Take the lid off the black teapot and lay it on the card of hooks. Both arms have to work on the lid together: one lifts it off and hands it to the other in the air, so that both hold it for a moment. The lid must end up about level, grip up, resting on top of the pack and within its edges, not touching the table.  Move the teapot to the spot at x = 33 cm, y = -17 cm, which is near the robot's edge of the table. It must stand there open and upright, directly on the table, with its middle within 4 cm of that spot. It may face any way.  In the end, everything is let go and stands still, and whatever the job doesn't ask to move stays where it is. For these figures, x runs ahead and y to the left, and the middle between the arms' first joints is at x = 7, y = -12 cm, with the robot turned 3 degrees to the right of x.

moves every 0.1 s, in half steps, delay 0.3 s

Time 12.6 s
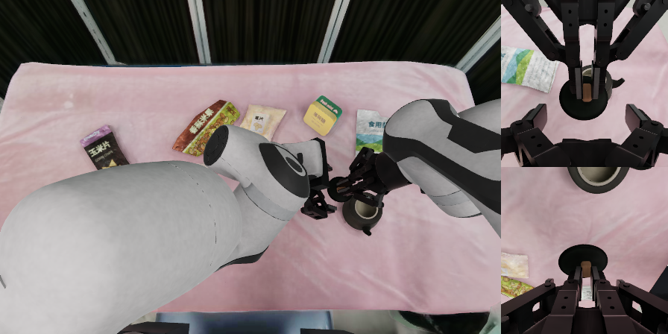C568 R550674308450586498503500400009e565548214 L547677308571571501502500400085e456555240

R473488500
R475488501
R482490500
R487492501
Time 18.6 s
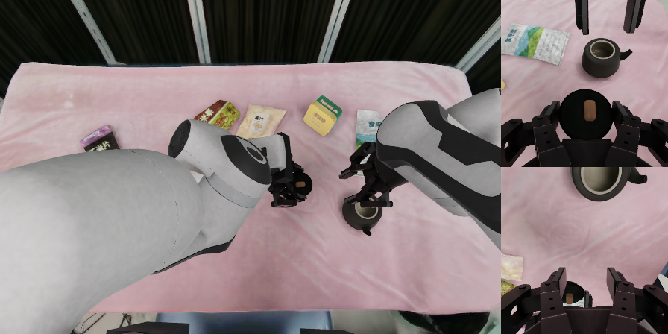C568 R554673306459591495515501401045e565548213 L527682313569573502504499400057e451554240

R535520498500480484500 L423498487501506494490
R539520499500478482500 L421498486501506496490
R544524498502476480500 L410500488501506494490
R535518500502480484500 L427496488501506494490
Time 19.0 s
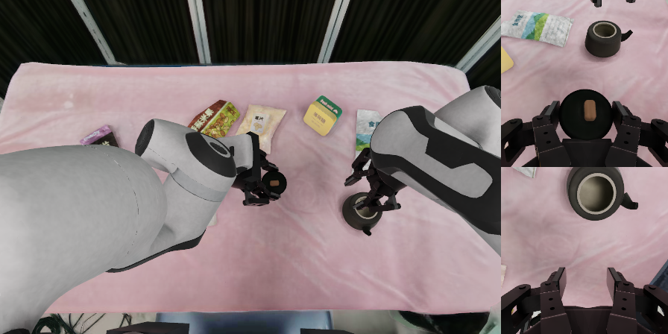C568 R559677304467594488528498404045e564548216 L512684314569573502504499400057e446552239

R535518498502480484500 L423496487501506494490
R538520496502478482500 L421498488501506494490
R542524495502474480500 L412498488501504494490
R533520497502480482500 L431496488503504495490
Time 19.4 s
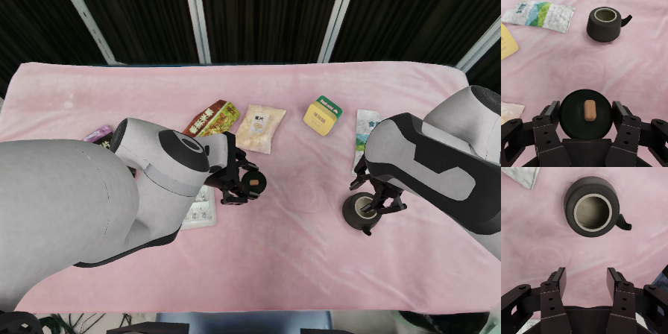C568 R563681303475596486537496407045e564548218 L502686315569573502504499400057e444552240

R534522493502480482500 L427496488503504495490
R537524492502478482500 L425498487503506495490
R541526491502476480500 L414500489501506494490
R532520493504480484500 L433496489502504492490
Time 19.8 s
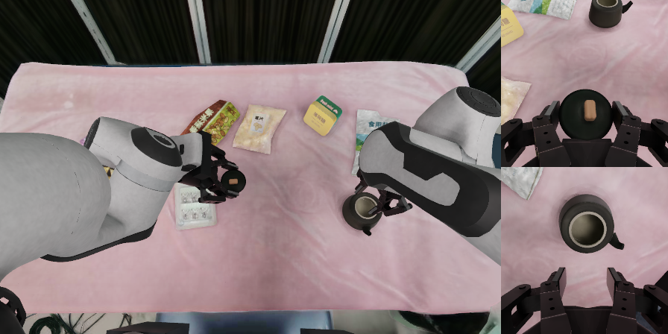C568 R568684302486598483548492412045e564549221 L488688316568573502504499400057e441552240

R530520493504480484500 L430504490502504492490
R530522494504478482500 L428512490501504494490
R532524493504476480500 L422520491501506494490
R524520495504480484500 L436520492501506494490
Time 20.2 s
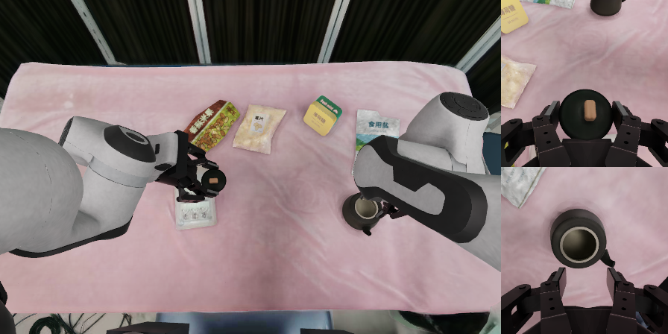C568 R572688301495598482556488418045e563549223 L477688317569573502504499400057e438552241

R520520494503484486500 L442526493501506494490
R519518496503486486500 L452528495499506494490
R519518498503486486500 L458528497499506494490
R517516498505488489500 L463526502499506494490
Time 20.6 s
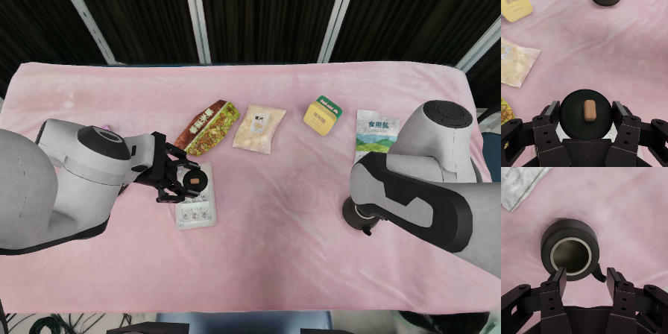C568 R575692300503598483563485424045e563549225 L467690317569573503504500400057e436552243

R513514499505492489500 L468522505501506494490
R510508500504496491500 L478518505501506494490
R508506502504498493500 L482514506501506494490
R508504502504498493500 L485512505501506494490
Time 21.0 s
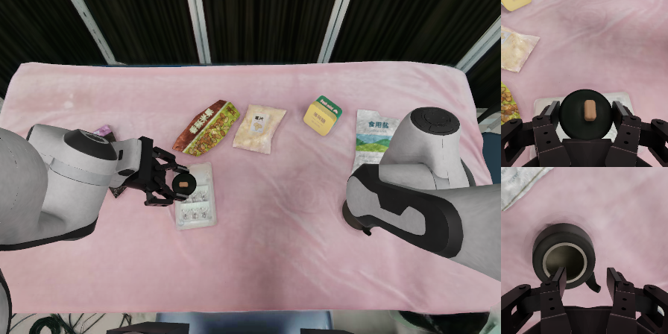C568 R577695299509598483569482430045e563550227 L460694316569573502504499400057e434554246

R508504502506498491500 L483512504501506494490
R508506502506498491500 L483512504501506494490
R506506501506500491500 L481514502501506494490
R506504501504500493500 L485512503501504494490
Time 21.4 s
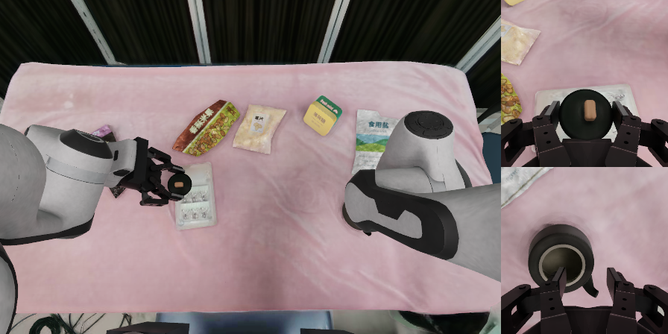C568 R578696299511598483571480432045e562550229 L458696317569573502504499400057e434554248

R503500503503502495500 L491508502501504494490
R505498503505504495500 L496506501501506494490
R505496505505504495500 L500504502501506494490
R505496505505504495500 L500502502501506494490
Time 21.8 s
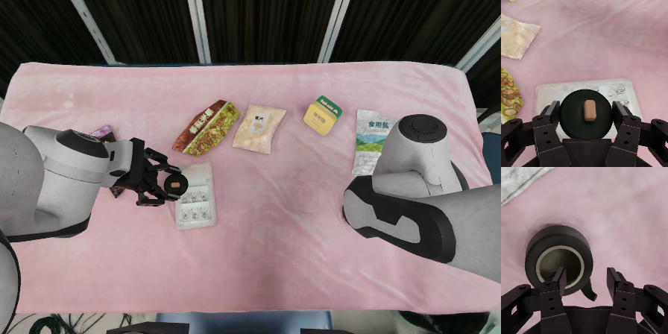C568 R578697299513598484572479434045e562550229 L456697317568573502504499400057e434555249

R503496503505504497500 L500502502501506494490
L498504502501504494490
L498504502
hold
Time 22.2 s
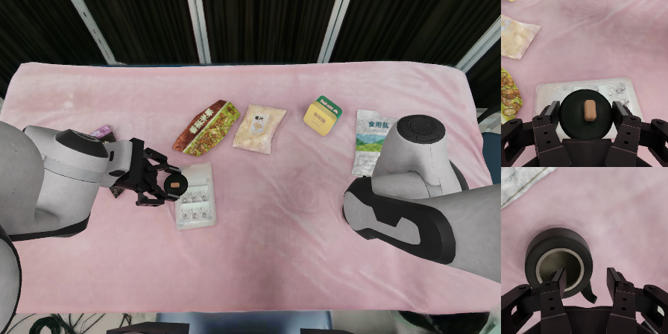C568 R579697300515598485571479432045e562550229 L456697317570572501502500400057e434556250

R498496498
R498496498
R498496500 L502496500
R498496500
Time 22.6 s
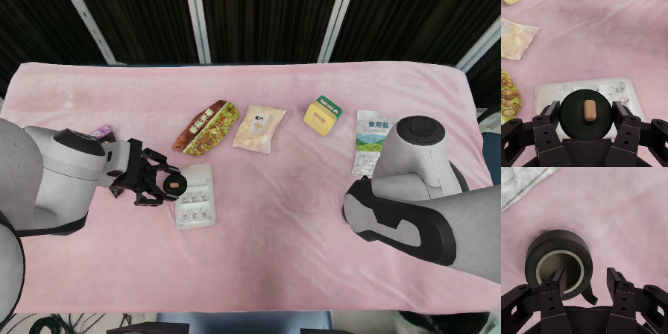C568 R579697299515598485570479432045e562550229 L455698317571571501501500400057e433556252

R498496500
R498496500
R500496498
R500496498
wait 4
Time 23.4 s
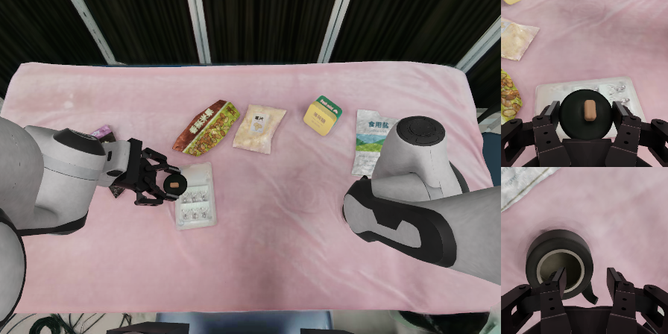C568 R579697299515598486570480432045e562550229 L455698317571571501501500400057e433556252

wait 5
R502512500 L513512499
R504522499 L523528499
R504530499 L533544499
R506536499 L537556500
R506538501 L533564499
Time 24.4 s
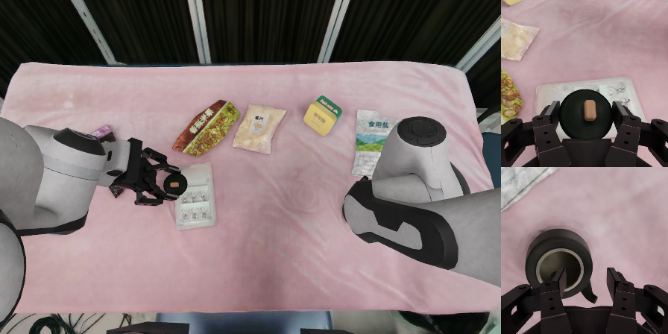C568 R579697299515598486570480432045e563550229 L456697317571571501501500400057e434557252

R505536505 L520558500
R507536506 L516554504
R506534508 L512546509
R506534508 L511542513
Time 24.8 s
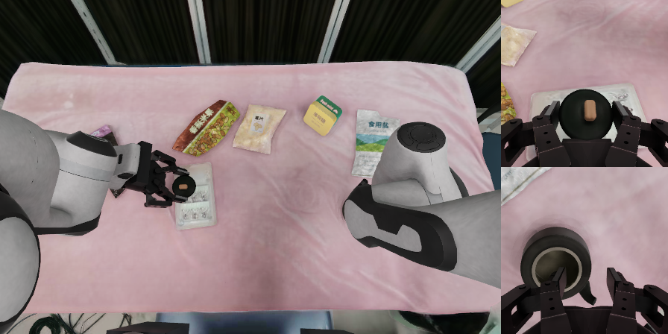C568 R579699298514598486570480432045e563550230 L461702316572570500501499400057e435558255

R508534508 L513542515
R508530508 L511540515
R509532506 L511540513
R509532506 L511542513
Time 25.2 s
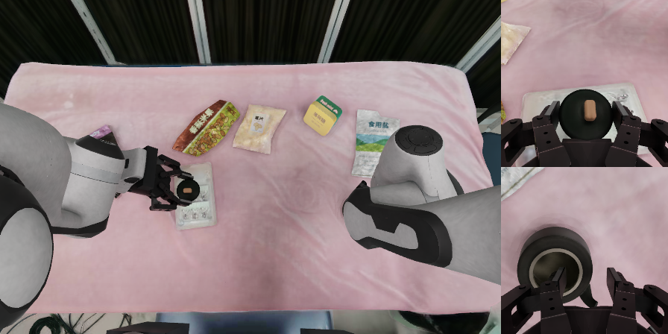C568 R579702298514598486571480432045e563551232 L463704316572570500501499400057e436559257

R508530508 L510540512
R506526508 L506536512
R506522508 L503532513
R506520508 L501528513
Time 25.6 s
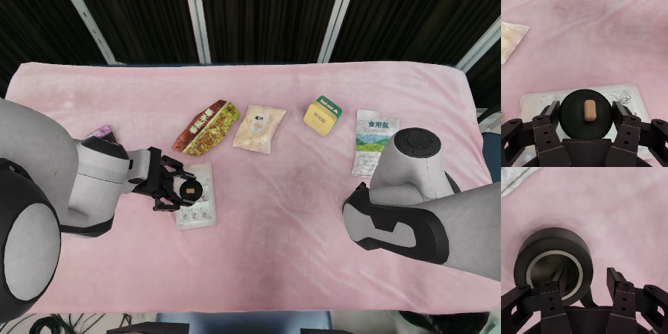C568 R579704297514598486571480432045e562551234 L465706316572570500501499400057e437560259

R506518510 L501528513
R506518510 L502528511
R506518508 L502526509
R506514508 L503518507
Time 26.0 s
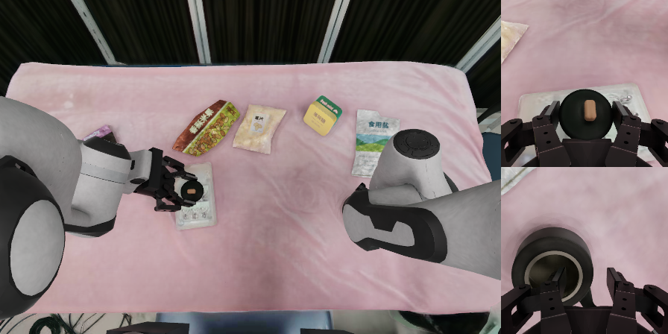C568 R579704297514598486571480432045e562552236 L465707317571570501501500400057e437561260

R504508509 L501510504
R502502509
R499498506 L498496502
R498494502 L498494500
